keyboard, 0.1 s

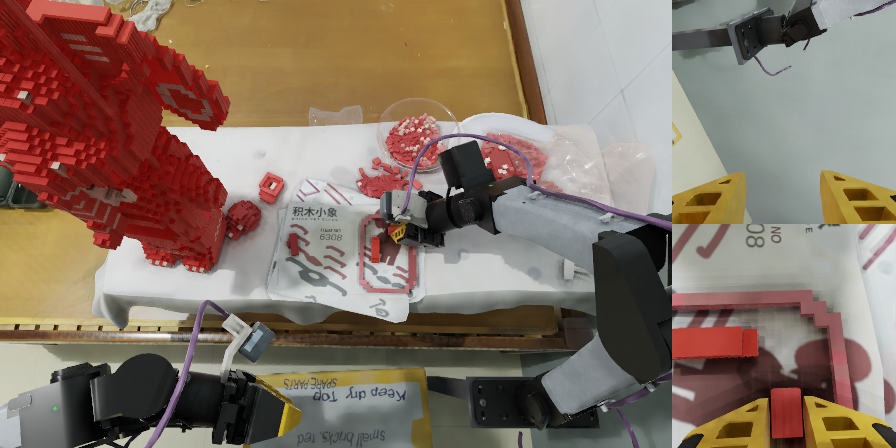R 118 724 240, -64 77 2, 4 1 100, 13. L -57 550 -56, 93 32 -15, 30 -94 -14, 35. Camera 747, 0 94 33, 100 0 0

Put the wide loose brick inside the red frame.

R> x13
